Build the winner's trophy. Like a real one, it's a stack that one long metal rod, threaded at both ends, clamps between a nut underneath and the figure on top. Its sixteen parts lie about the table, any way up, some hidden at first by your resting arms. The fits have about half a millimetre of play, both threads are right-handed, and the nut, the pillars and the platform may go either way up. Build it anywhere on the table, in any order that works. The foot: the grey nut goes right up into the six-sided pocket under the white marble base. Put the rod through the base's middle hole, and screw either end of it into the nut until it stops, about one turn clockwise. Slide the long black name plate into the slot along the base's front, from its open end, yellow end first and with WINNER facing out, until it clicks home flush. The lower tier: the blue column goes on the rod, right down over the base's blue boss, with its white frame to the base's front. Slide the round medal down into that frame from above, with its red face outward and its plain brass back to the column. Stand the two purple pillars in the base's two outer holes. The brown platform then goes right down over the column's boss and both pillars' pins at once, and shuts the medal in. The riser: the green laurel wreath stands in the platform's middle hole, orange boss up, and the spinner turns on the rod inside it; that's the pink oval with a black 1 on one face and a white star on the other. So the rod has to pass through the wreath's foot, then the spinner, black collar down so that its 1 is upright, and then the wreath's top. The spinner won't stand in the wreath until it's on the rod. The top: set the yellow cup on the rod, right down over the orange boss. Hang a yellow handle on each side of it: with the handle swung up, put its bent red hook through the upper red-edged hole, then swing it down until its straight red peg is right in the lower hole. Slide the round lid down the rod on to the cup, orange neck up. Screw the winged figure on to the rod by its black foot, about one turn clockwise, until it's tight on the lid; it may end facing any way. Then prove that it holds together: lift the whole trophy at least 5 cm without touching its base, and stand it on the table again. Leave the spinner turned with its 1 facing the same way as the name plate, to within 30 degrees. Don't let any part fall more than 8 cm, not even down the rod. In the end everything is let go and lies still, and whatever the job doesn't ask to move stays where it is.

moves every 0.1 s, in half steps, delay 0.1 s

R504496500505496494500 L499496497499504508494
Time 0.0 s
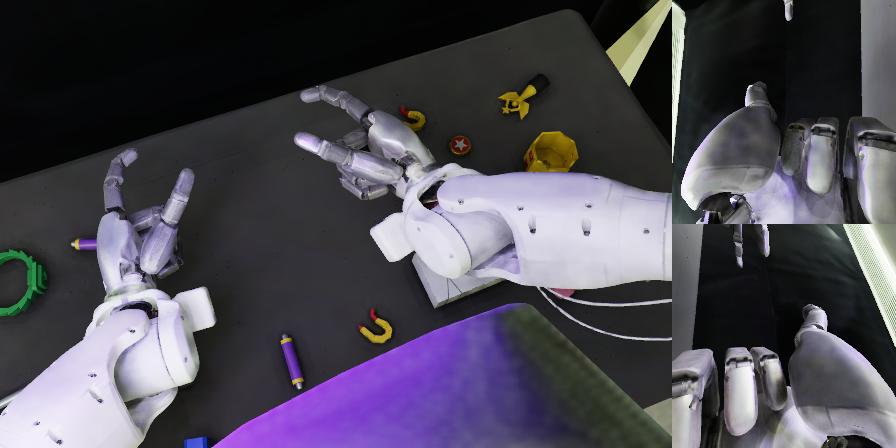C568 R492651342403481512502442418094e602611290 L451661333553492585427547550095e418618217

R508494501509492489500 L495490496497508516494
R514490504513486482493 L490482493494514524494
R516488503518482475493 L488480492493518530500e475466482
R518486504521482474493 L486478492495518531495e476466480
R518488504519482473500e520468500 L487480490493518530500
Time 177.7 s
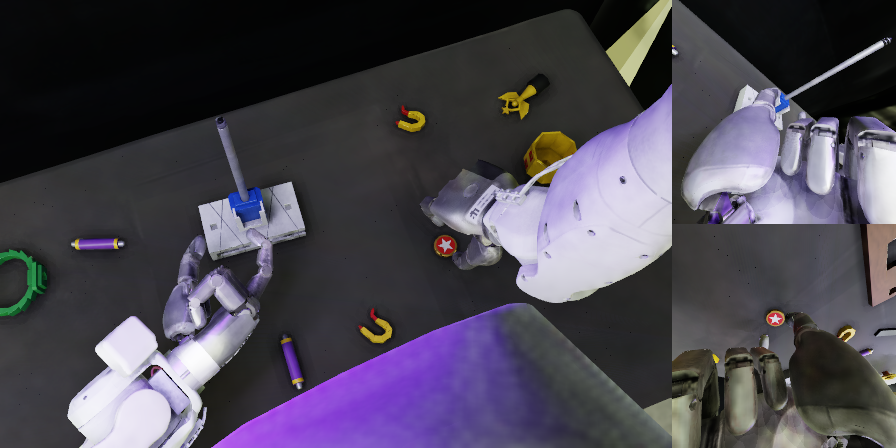C568 R539688323500600501536501407042e565562297 L468666313489488599599491510050e424634192

R499508502
R498506499
R498506499e481504498
R500508500e481506498
R500508500
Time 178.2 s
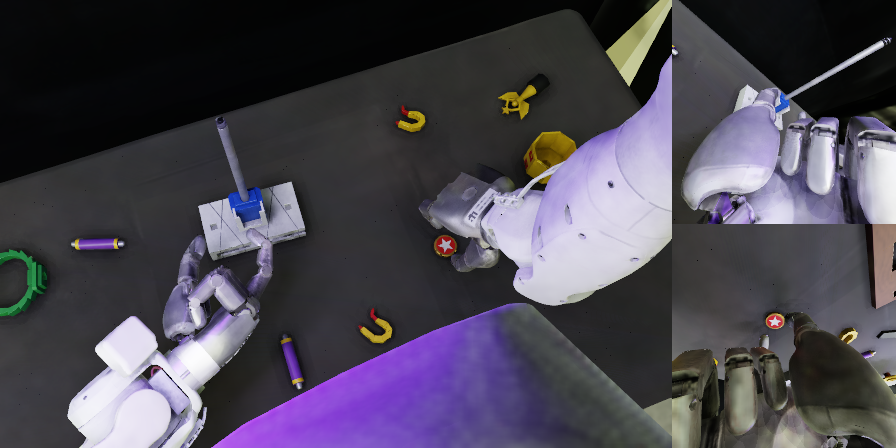C568 R539690323499600501536501407042e563564297 L468666313489488599599491510050e424634192

R500508500
R497506501
R497506501
R500506500
R500506500
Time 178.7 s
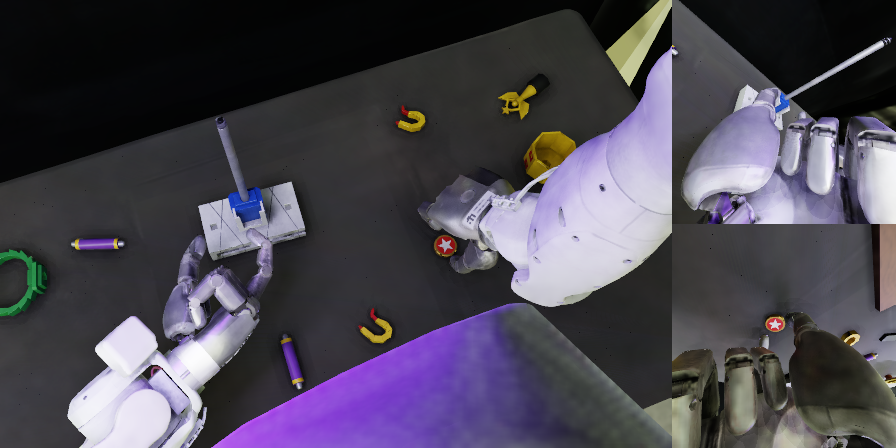C568 R539692323500600501536501407042e562566298 L468666313489488599599491510050e424634192

R500508500
R500508500
R500504500
R497500501500500500494
R497500501500500500494
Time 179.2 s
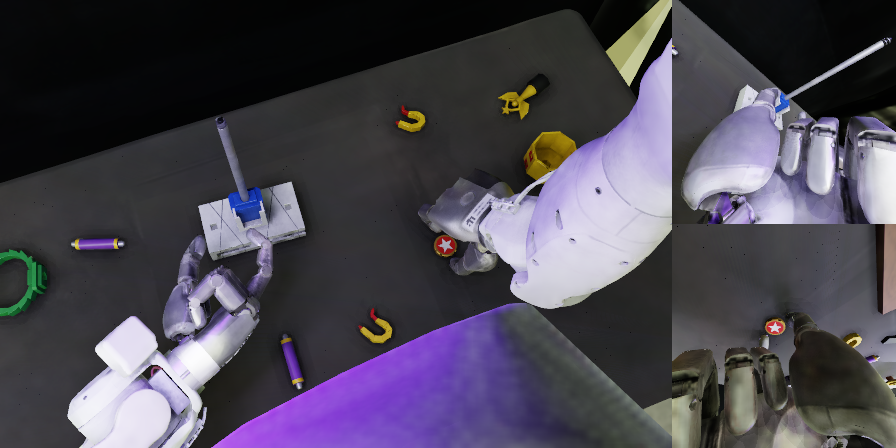C568 R539693323499600501536501407041e562567298 L468666313489488599599491510050e424634192

hold
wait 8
R500502500
hold
hold
R500502500
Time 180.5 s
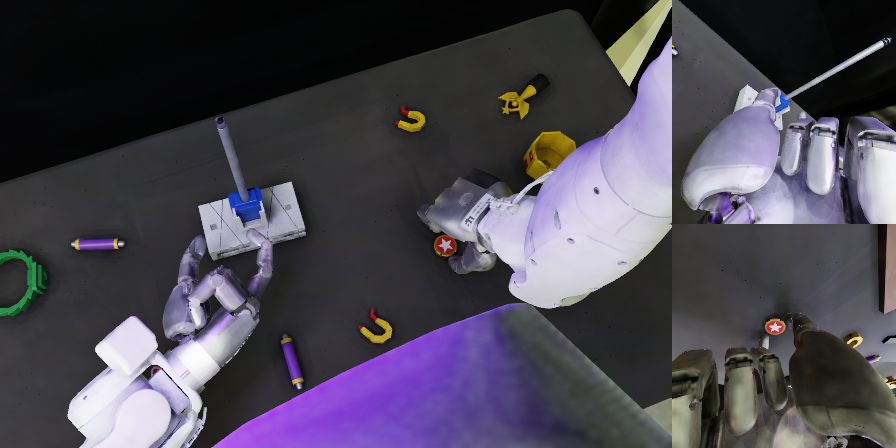C568 R539693323500600501536501407038e562567298 L468666313489488599599491510050e424634192

hold
R500502500
R500502500
R500504500
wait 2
R500502500
R500502500500500500463
R500500500500500500463
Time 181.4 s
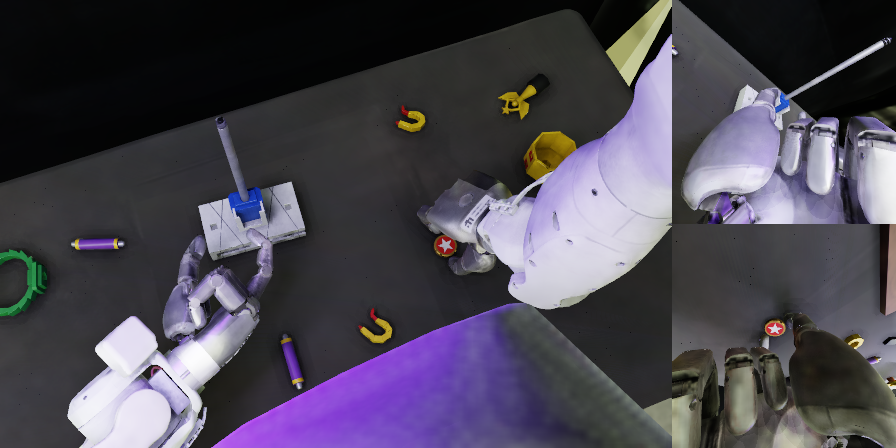C568 R539694323500600501535501407028e562567298 L468666313489488599599491510050e424634192

R500500500500500500474
R500502500500500500474
R500500500500500500474
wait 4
R500478500
R500456500
R499470502
R500492500
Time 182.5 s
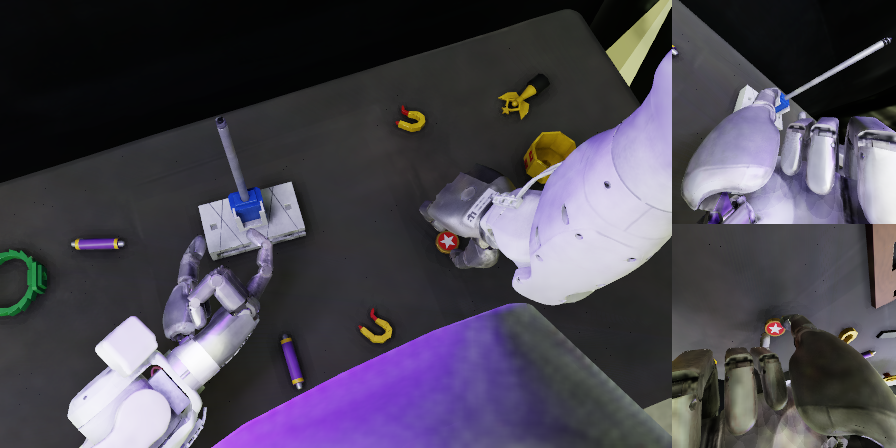C568 R538688323499600501536501407028e563563297 L468666313489488599599491510050e424634192

hold
hold
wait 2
R500504500e505504502
R499512502e513512506
R501514503500498500490e513514506
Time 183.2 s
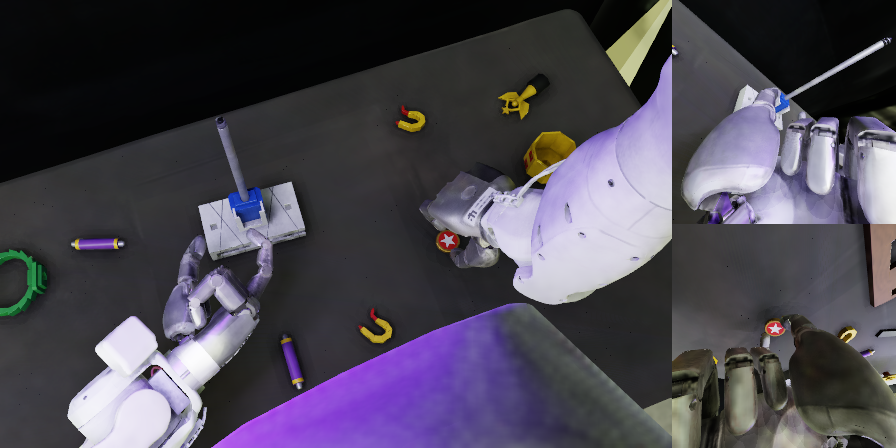C568 R538690323499600501536501407028e564563297 L468666313489488599599491510050e424634192

R502508501e507508503
hold
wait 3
R500502500
R500506500498498499490
R500508500
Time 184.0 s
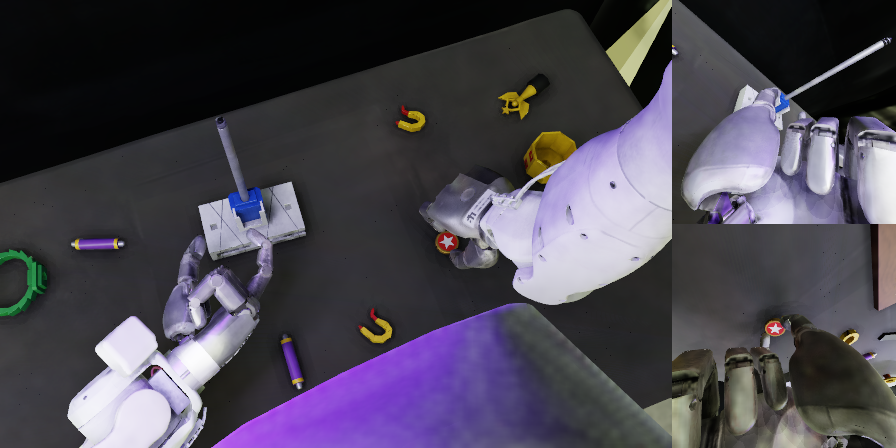C568 R539691323500600500537500407028e565565298 L468666313489488599599491510050e424634192

R500504500
R500504500497498501490
R500506500
R500508500e489506499
R498506499e487504499
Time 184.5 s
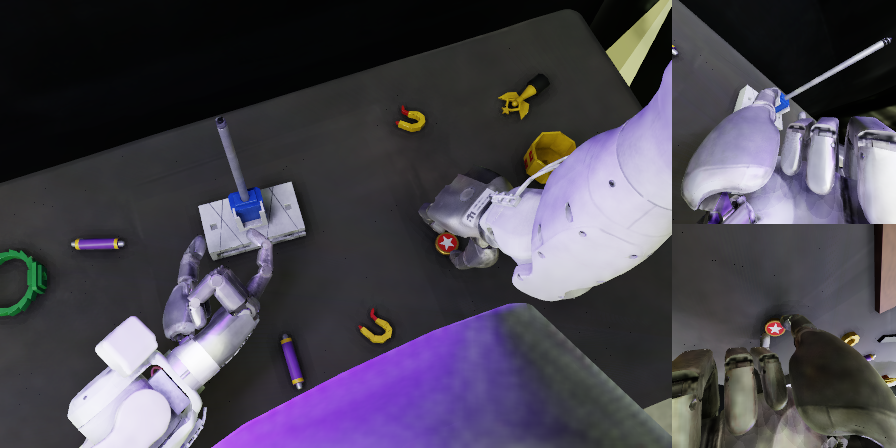C568 R539692324500600499538499407028e565566298 L468666313489488599599491510050e424634192

R498504499
hold
R500504500
R500504500
hold
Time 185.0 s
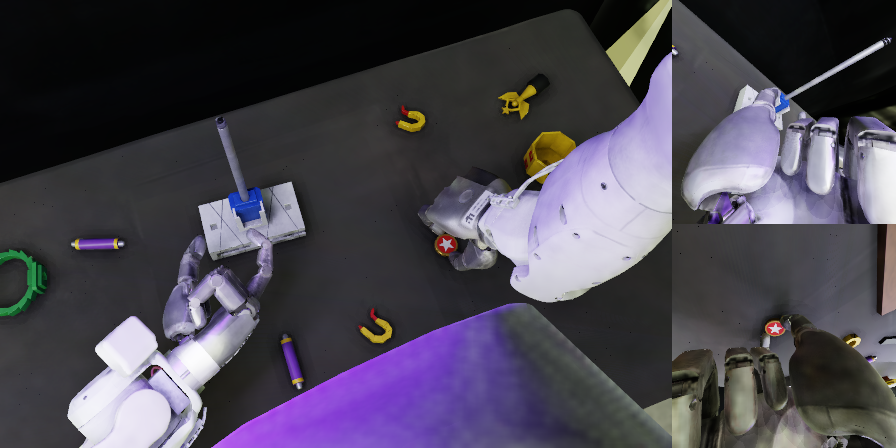C568 R539693323500600499538499407028e564567298 L468666313489488599599491510050e424634192

hold
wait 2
R498500499499500502514
R498500499499500502508
R500500500500500500508
hold
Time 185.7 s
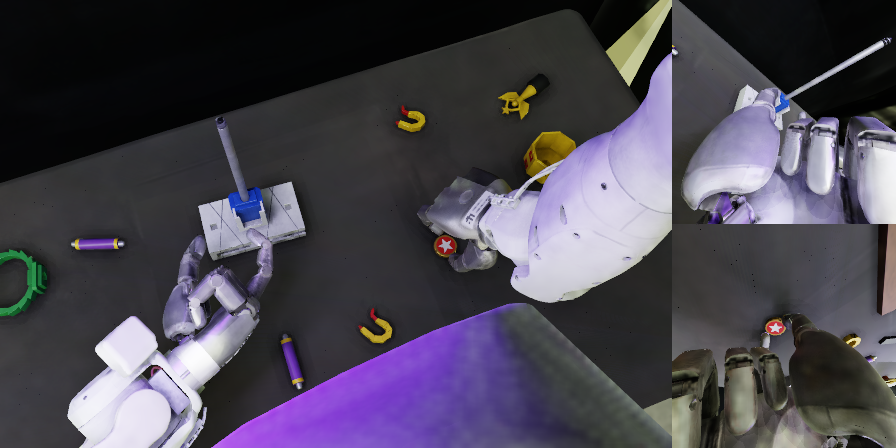C568 R538693323499600499538499407032e564567298 L468666313489488599599491510050e424634192

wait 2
R500498500
R500496500
R500498500500500500510
R500500500498500499510
R500500500498500499506
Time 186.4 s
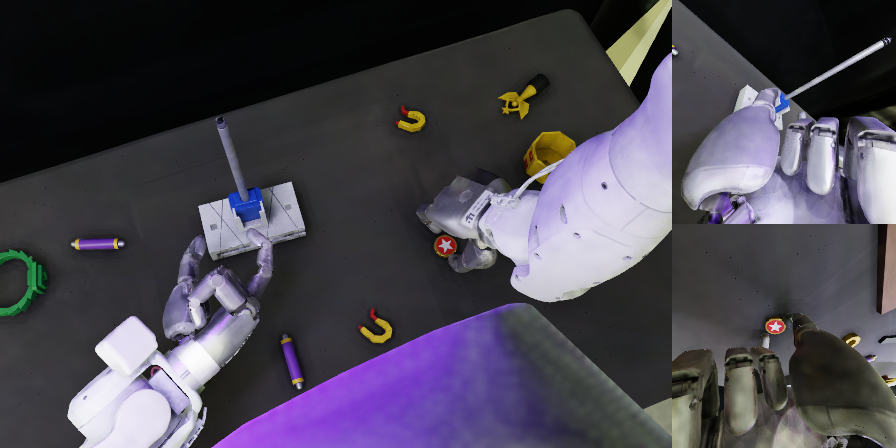C568 R538693323499600498538499407040e564566298 L468666313489488599599491510050e424634192

hold
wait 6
R502480501
R502460501
R499460502
R499464502
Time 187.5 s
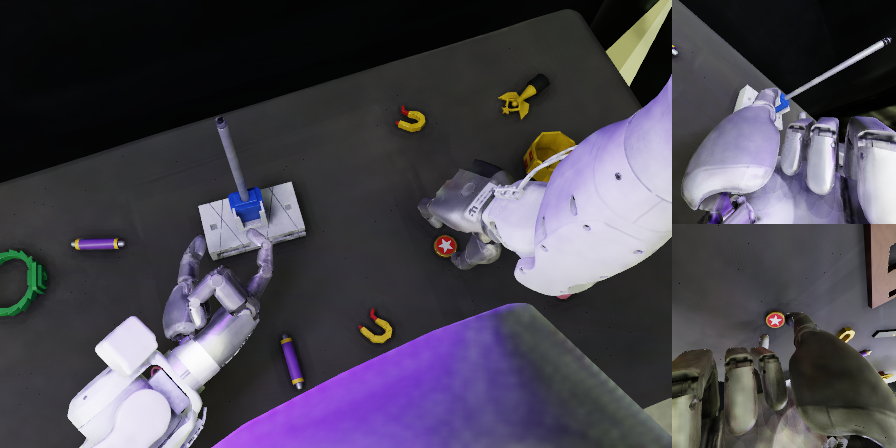C568 R538687324499600498538498407041e565562297 L468666313489488599599491510050e424634192

R502480501
R502496501
hold
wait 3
R499498497504502500500
R500494496507504499500
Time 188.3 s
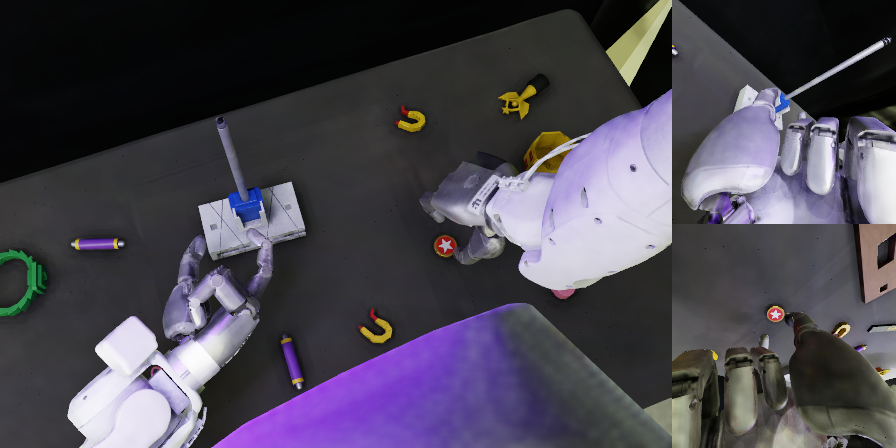C568 R539684324499600499537500407041e566559296 L468666313489488599599491510050e424634192

R501496498
hold
hold
hold
R498506499
R500514500
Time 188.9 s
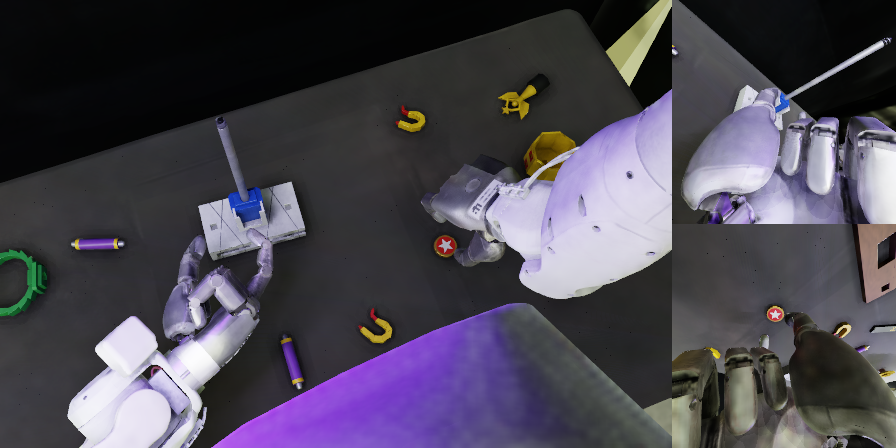C568 R539684323500600501536501407041e565559296 L468666313489488599599491510050e424634192

R500516500
R500508500
R498506499
R500510500
R500512500
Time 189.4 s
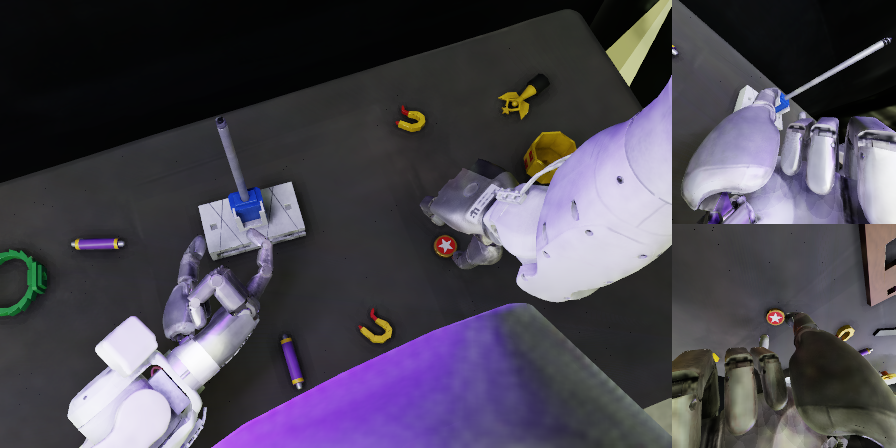C568 R539688323500600501536501407041e564562297 L468666313489488599599491510050e424634192

R500510500e487508500
R500508500e487506500
R498506499
R500506500
R500508500
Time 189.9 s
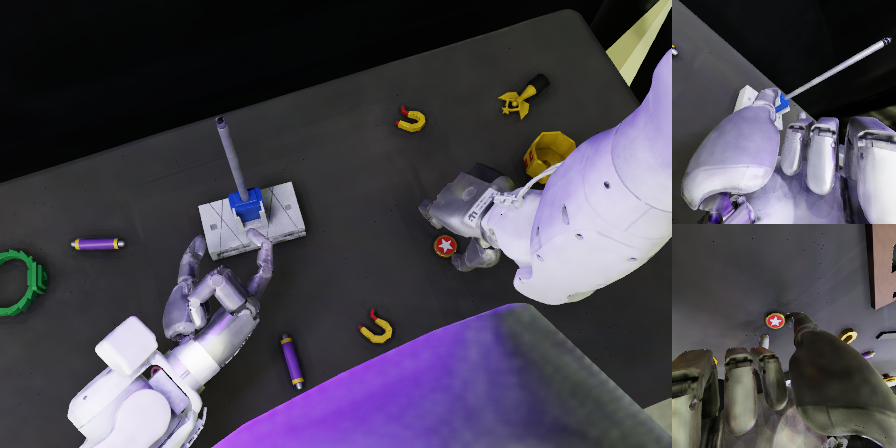C568 R539689323500600501536501407041e562563297 L468666313489488599599491510050e424634192

R500508500
R500506500
R500506500
R500508500
R498506499
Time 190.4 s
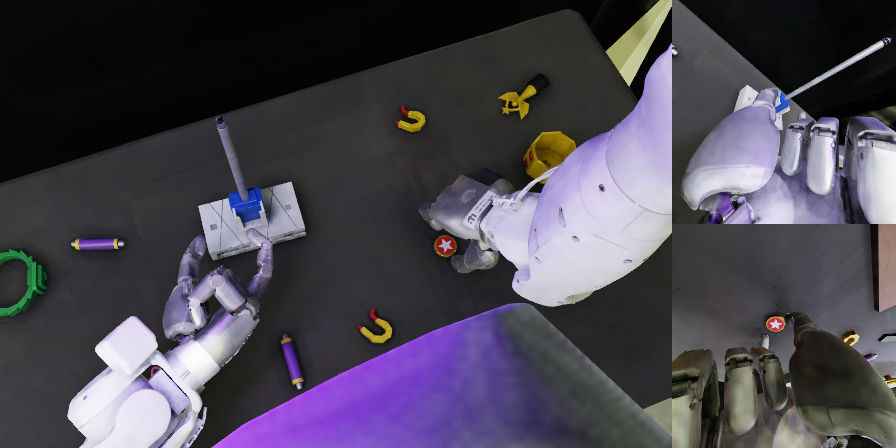C568 R539691323500600501536501407041e562565298 L468666313489488599599491510050e424634192

R498506499
R499508502
R500508500
hold
R500500500500500500494
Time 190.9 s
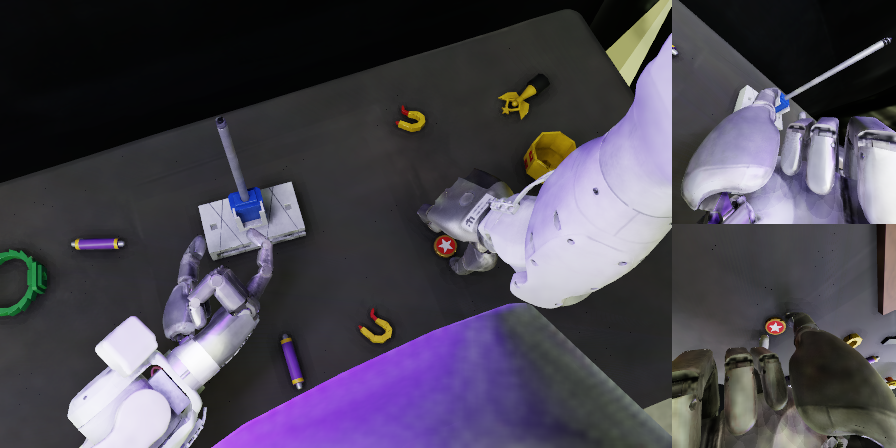C568 R539693323500600501536501407041e561567298 L468666313489488599599491510050e424634192

R499500502500500500494
hold
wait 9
R500502500
hold
R500502500
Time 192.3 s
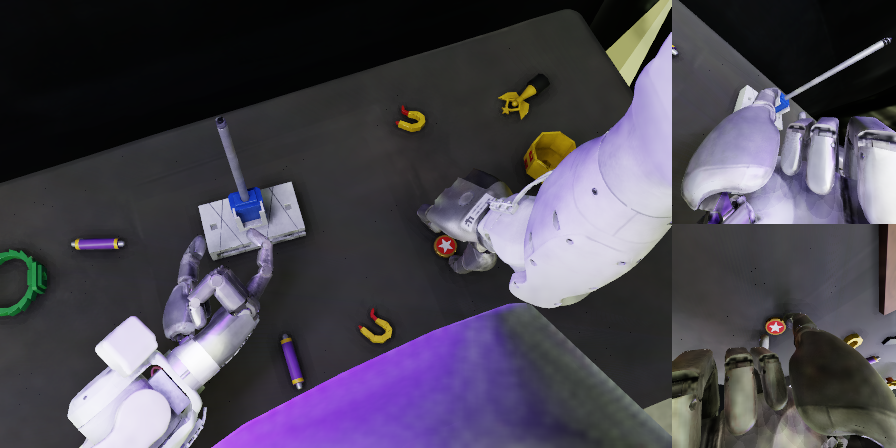C568 R539693323500600501536501407038e561567298 L468666313489488599599491510050e424634192

hold
R500502500
hold
R500502500
R500504500
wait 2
R500500500500500500464
R500500500500500500464
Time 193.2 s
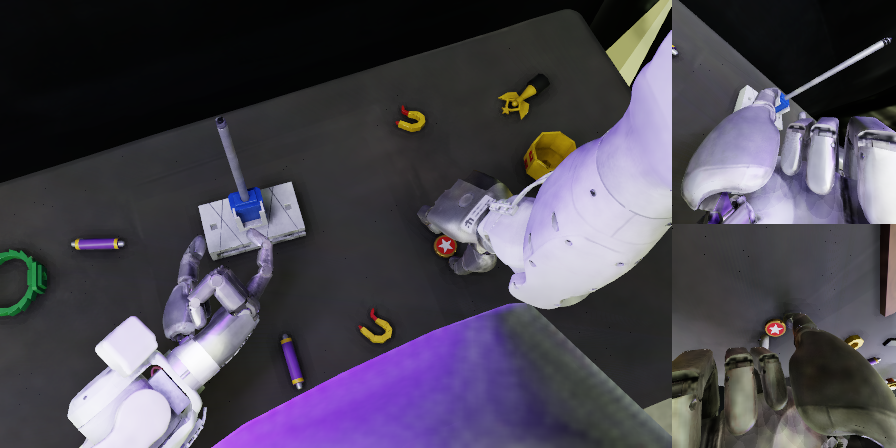C568 R539694323500600501536501407028e561568298 L468666313489488599599491510050e423633192

R500502500500500500474
R500502500500500500474
R500500500500500500474
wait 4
L484498493499504511500e490488493
L442492478499512537500e462460476
L395486461494518566500e441426460
L367484448488520580500e435404450
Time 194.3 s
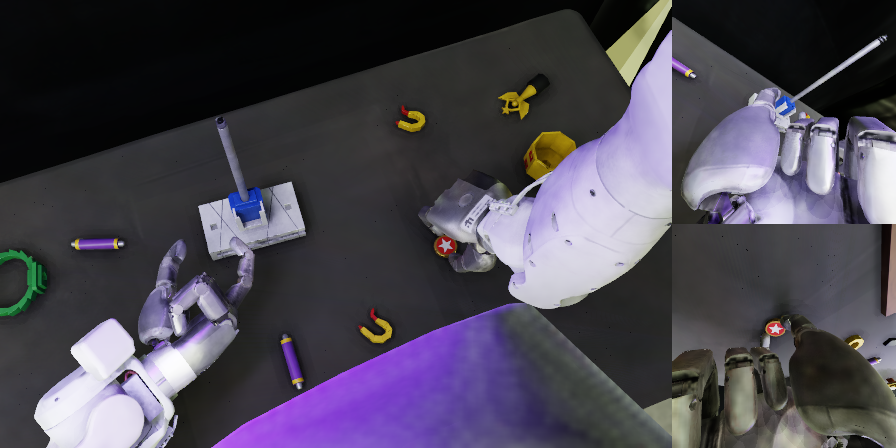C568 R539694323500600501536501407028e561568298 L456664309501489599598518501050e419627188

L371484446483516576500e448406454
L407486462488508551500e468434468
L461494484495504522500e489472486
L493498497
hold
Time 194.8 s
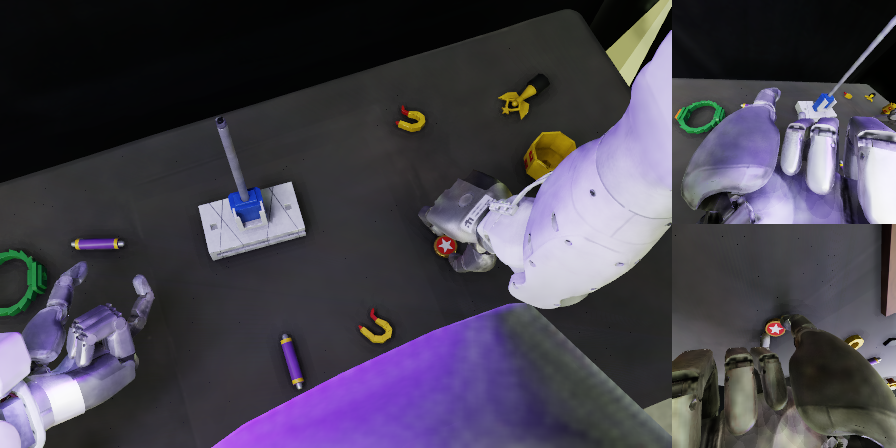C568 R539694323500600501536501407028e562567298 L437662301511500599584553490050e410612181

hold
hold
R495478498493504501490
R491454496488506503490
R483452494478512505490
R478460490470516508490
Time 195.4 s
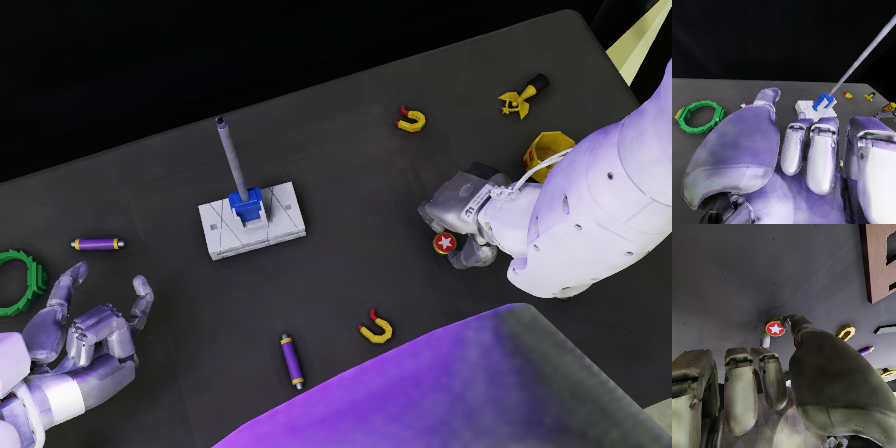C568 R537687322498600491531492405028e566562297 L437662301512500599584553490050e410612181

R476466491467516509490
R476472491468516507490
R475472488468516507490
R476472489468516507490
R476474491468516507490
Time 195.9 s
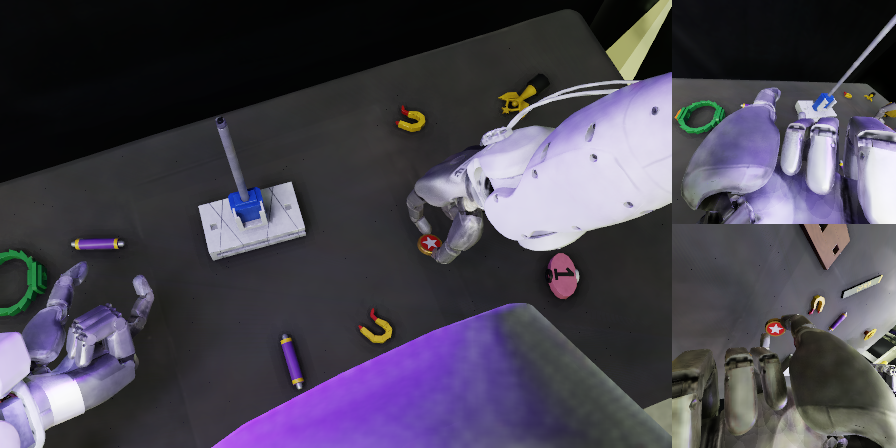C568 R529679319486590460517462409028e576558296 L437662301512500599584553490050e410612181

R476474489468516507490
R476474489467516509490
R475474488467516509490
R475474488466516507490
R476474489466516507490
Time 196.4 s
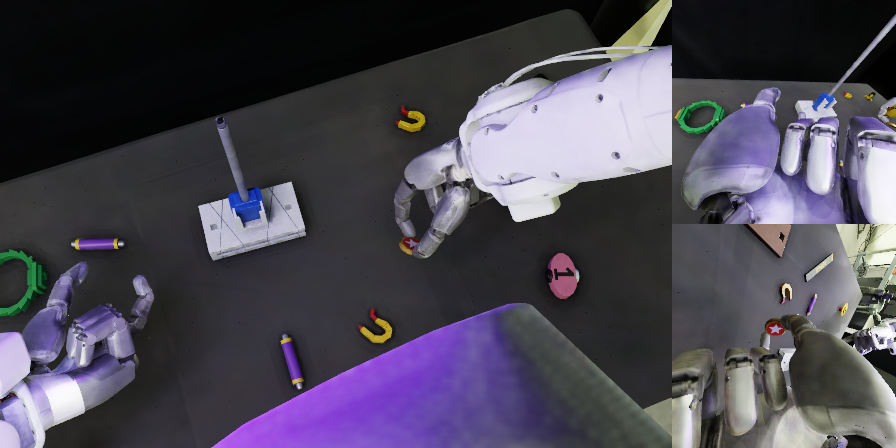C568 R524672316474575439509439421028e580560297 L437662301512500599584553490050e410612181

R476474489468516507490
R476474489468516507490
R475474487468516507490
R475474487468518507490
R476474489466516507490
